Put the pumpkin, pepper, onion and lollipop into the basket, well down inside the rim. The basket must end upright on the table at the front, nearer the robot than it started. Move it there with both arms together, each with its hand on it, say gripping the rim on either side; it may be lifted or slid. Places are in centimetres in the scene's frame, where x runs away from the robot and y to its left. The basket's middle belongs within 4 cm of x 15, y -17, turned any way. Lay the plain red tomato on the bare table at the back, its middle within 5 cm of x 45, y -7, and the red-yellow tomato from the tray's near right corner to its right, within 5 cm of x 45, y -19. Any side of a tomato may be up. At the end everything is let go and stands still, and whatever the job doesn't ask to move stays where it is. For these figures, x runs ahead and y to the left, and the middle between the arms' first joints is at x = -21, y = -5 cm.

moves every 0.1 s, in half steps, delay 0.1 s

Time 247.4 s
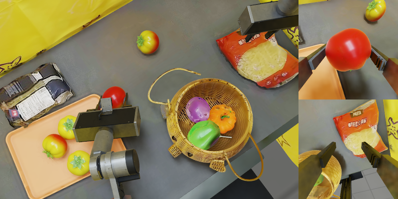C575 R571738352495600504598504519049e608707310 L474763320504572570599486508065e496721201

L531496581e461458556
L523500572e462454554
L511502561499502502490e464452551
L499502550498500503490e467452547
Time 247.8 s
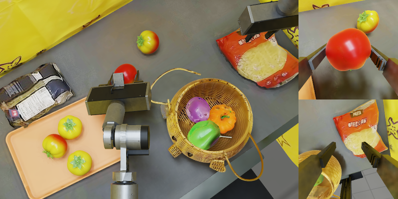C575 R571738352495600504598504519049e608707310 L481764336506571570599486506065e488713212

L487502542498496503490e471454541
L480504532498496503490e477460533
L478502524499496504490e480466525
L481500516e486476517
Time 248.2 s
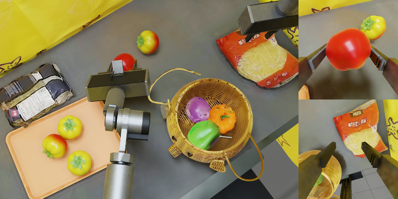C575 R571738352495600504598504519049e608707310 L478765344502573569599489509065e482704220

L487498508e493486510
L495498504e497494505
hold
hold
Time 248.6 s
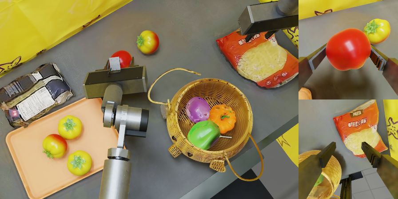C575 R571738352495600504598504519049e608707310 L477765345502573569599489509065e481702221

hold
hold
L501512498500500500507
L501524498
L501528498
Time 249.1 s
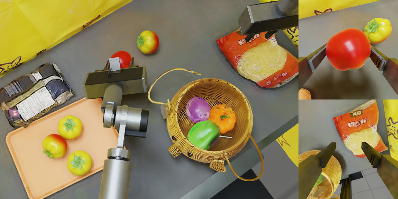C575 R571738352495600504598504519049e608707310 L476767345502573569599489509066e481701221

L501526498499500502507
L503526500
L502526501
L502514501500500500515
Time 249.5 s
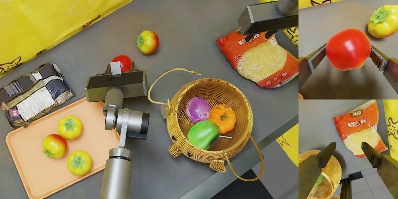C575 R571738352495600504598504519049e608707310 L476773345501573568599490509066e482701222

L502502501500500500515
L500500500500500500507
hold
hold
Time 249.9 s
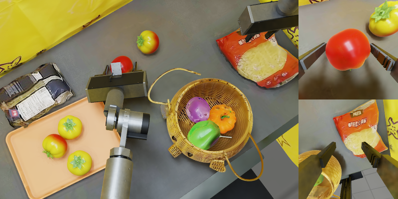C575 R571738352495600504598504519049e608707310 L477774345501573568599490509080e482700222

hold
L500492493
L500482486
L499484480
L499484480
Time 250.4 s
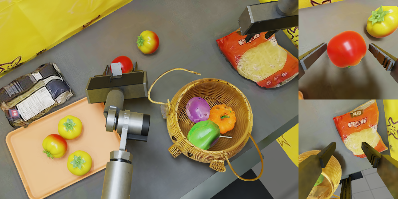C575 R571738352495600504598504519049e608707310 L477771343501573568599489510080e482703220

L498484482
L498484482
L499482480
L499484480
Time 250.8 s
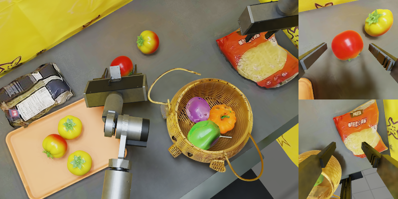C575 R571738352495600504598504519049e608707310 L477767339501573568599489510080e481709215

L499482487
L500480490
L499476494
L500476497
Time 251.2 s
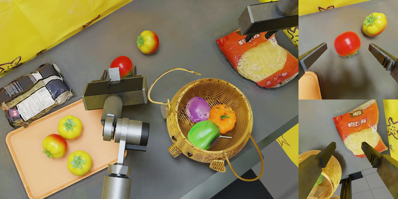C575 R571738352495600504598504519049e608707310 L476763337501573568599489510080e481710214

L500474500498500499506
L500474500498500499506
L499472502
L500472500
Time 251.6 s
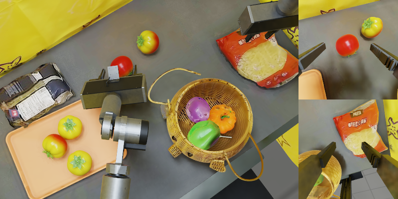C575 R571738352495600504598504519049e608707310 L476757337501574567599489510086e480710214

L500484500
hold
hold
hold
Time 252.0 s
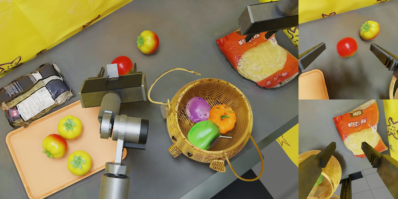C575 R571738352495600504598504519049e608707310 L476755337501574568599489510086e480709214

hold
hold
hold
hold
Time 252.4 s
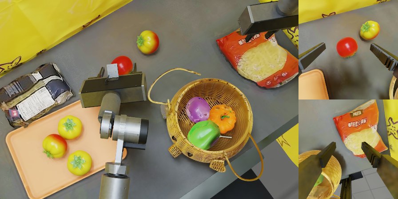C575 R571738352495600504598504519049e608707310 L476755337501574568599489510086e480709214

hold
hold
hold
hold
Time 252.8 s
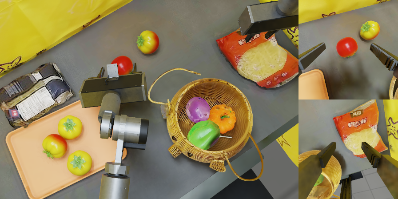C575 R571738352495600504598504519049e608707310 L476755337501574568599489510086e480709214

hold
hold
hold
hold
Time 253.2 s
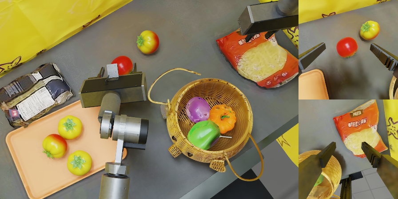C575 R571738352495600504598504519049e608707310 L476755337501574568599489510086e480709214

done
